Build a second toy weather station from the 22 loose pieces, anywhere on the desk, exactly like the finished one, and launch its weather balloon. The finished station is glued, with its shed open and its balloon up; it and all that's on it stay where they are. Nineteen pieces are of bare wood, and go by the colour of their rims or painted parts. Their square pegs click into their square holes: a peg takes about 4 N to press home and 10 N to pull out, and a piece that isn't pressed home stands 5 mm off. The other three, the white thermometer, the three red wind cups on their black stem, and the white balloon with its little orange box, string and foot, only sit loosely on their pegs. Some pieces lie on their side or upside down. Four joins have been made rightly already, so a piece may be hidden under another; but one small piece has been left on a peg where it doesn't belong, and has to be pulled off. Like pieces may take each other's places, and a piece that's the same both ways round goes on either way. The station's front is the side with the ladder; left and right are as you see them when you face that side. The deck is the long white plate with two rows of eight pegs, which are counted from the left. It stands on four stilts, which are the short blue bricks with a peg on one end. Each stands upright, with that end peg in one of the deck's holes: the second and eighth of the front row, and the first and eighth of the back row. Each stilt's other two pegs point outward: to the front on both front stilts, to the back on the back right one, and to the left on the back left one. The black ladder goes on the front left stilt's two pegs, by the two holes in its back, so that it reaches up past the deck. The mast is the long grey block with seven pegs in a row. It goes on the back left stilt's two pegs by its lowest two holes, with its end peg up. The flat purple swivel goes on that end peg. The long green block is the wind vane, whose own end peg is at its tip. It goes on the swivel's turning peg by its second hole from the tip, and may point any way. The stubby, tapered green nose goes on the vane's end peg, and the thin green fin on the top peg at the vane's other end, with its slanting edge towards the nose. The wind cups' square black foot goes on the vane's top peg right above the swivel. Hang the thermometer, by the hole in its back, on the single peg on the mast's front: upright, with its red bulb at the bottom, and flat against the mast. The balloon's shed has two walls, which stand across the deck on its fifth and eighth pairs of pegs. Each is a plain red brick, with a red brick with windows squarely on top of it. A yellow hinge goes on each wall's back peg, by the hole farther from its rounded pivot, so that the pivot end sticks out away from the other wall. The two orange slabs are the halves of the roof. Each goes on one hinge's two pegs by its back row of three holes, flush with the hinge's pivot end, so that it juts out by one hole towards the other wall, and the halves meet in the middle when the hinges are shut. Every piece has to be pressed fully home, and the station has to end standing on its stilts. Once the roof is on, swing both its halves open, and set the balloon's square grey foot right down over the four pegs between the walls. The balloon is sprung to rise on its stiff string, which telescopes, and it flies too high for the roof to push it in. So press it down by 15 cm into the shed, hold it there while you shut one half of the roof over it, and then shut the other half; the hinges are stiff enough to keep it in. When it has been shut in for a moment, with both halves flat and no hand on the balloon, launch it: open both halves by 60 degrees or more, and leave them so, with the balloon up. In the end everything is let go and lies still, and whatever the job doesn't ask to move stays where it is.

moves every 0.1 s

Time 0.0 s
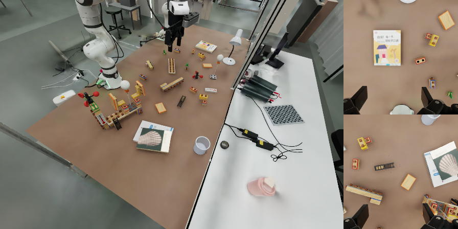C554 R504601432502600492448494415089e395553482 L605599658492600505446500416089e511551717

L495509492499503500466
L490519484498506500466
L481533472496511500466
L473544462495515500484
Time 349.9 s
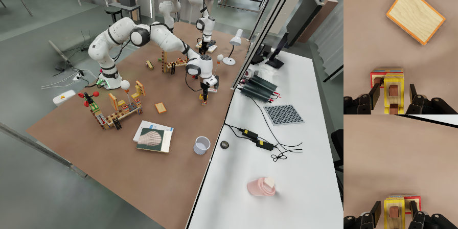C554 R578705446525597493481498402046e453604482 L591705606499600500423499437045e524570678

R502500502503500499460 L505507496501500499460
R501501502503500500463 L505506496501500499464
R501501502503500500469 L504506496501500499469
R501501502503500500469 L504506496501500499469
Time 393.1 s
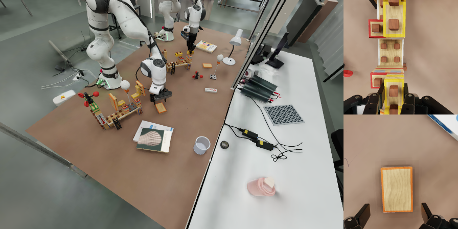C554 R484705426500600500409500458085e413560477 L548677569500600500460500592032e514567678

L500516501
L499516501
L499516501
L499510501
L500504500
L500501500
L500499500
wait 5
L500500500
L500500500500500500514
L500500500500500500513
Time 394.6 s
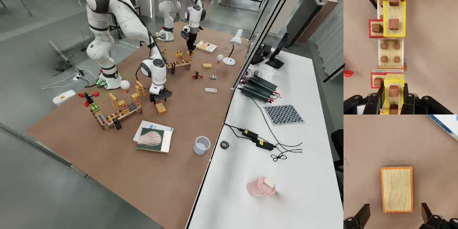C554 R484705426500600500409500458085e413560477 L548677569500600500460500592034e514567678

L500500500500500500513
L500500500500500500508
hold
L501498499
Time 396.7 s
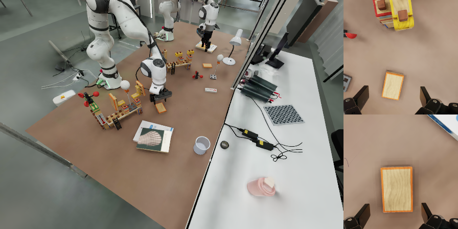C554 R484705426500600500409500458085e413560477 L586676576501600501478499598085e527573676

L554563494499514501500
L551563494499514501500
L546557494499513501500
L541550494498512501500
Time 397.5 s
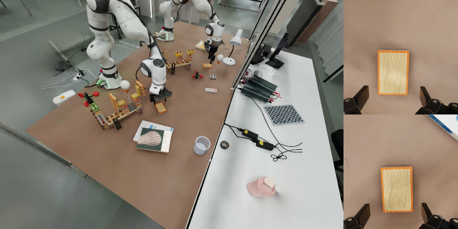C554 R484705426500600500409500458085e413560477 L607705577501600502495498600085e541592668

L502502493498503501500
L502498494
L502499496
L501500497
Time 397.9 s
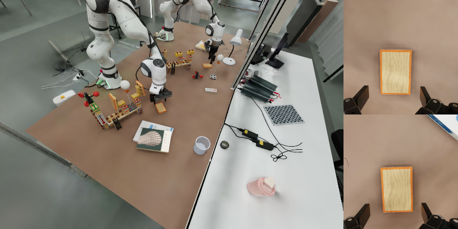C554 R484705426500600500409500458085e413560477 L608705576501600501495499600085e542593668

L500501498
L500501498
L500501498
L500501498
L500501498
L500501498
L501501498
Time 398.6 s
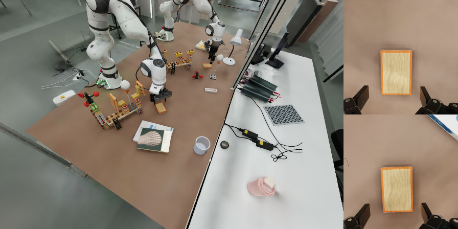C554 R484705426500600500409500458085e413560477 L607705576500600500497500600085e542593668

L501501499
hold
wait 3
R500508500 L500509500
R500517500 L500517501
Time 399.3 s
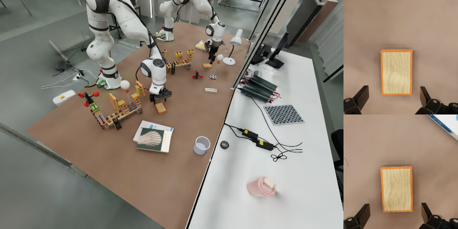C554 R483705426500600500409500458085e414560477 L607706576500600500497500600085e543594668

R500524500 L500525501
R502530499 L501528499
R502531498 L502526499
R503528496 L503522498
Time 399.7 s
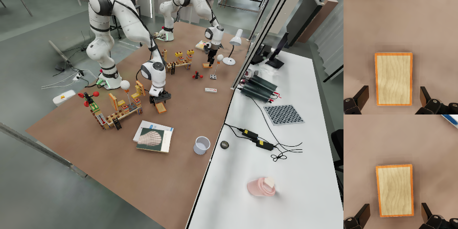C554 R483712427500600500408500460085e417562476 L607714576499600501497499600085e544598667

R503522496 L503516498
R505516495 L503511498
R506510495 L503505498
R507507495 L503502498
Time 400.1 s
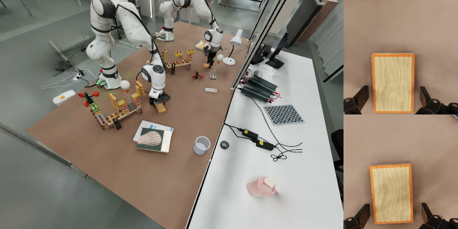C554 R482716427499600500408499460085e420564475 L607718576499600501497499600085e544600666

R507505496 L503500499
R507504496 L503500499
R507504496500498499460 L502500499500499499460
R507504496500498499460 L502500499500499499460
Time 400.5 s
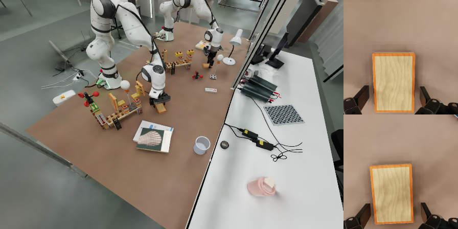C554 R482716427499600500408499460076e420564475 L607717576499600501497499600076e544600666

R507504495500498499460 L502500499500499499460
R506504495500498499460 L501501500500499499460
R506504496500498499460 L501501500500499499460
R506504496500498499460 L501500500500499499460
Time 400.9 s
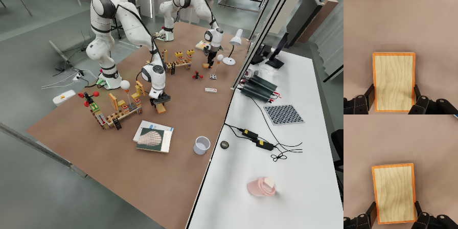C554 R482716427499600500408499460064e420564475 L607717576499600500497499600063e544600666

R506504496500498499460 L501501500500499499460
R506504496
R506504496
R506504496
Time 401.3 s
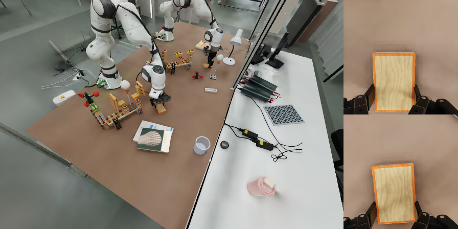C554 R483716426500600500409500459064e420564475 L607717576499600500497499600063e544600666

R505504496
R503500497 L501496500
R502496499 L501492500
R501489499 L501486500
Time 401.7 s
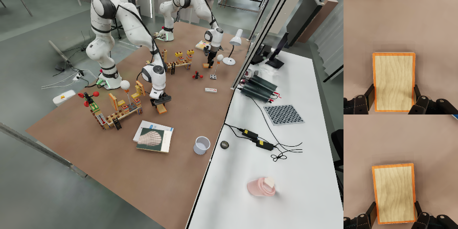C554 R484716426500600500409500459064e421565475 L608717575499600500497500600063e544600666

R500483500 L501479501
R499477500 L500474502
R497472501 L498471504
R495472502 L496473506
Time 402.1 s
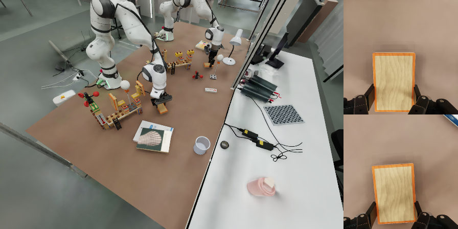C554 R485713425501600500409501458064e419564475 L609713574501600499497501600063e544599666

R494474504 L495476507
R493480505 L494483507
R493486505 L494488507
R492490505 L494492508
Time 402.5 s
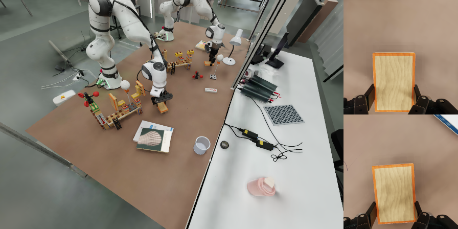C554 R486709424502600501409502458064e417562475 L609709574501600499497501600063e544597667

R491491505 L493493508
R491491505 L494493507
R492491505 L494493507
R492491505 L494493507
R492491505 L494493507
R492491505 L494493507
R491491505 L494493506
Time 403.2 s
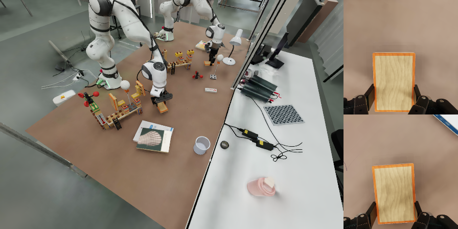C554 R485709424501600500409501458064e417562475 L609709575500600500497500600063e544597667

R493492505 L495493505
R494494505 L495496504
R495496504 L496498504
R495497503 L496500504
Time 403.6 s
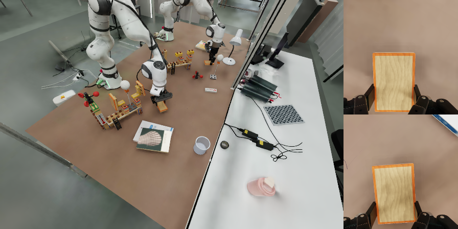C554 R485708425500600500409501458064e416561476 L609707575500600500497500600063e543596667

R495497502 L496501504
R495497502 L496501504
R495497502 L496501504
R496497503 L496500504
R498497502 L498499502
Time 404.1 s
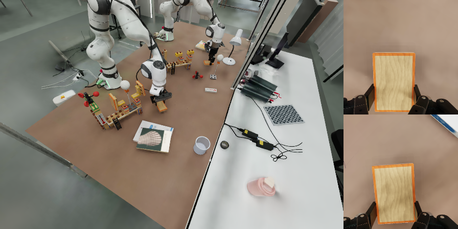C554 R484707425500600500409500458064e415561476 L608708576500600501496499600063e543596667

R499498502 L499498501
hold
hold
hold
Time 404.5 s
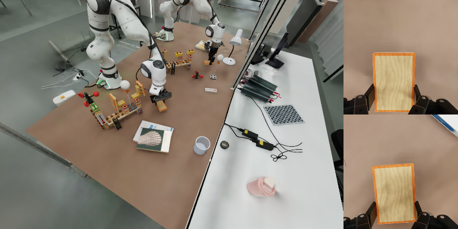C554 R484707426500600500409500458064e414560476 L607708576500600501496499600063e543595667

hold
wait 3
R504493510500496500490
R507485521500492500490
R512473538500486500490
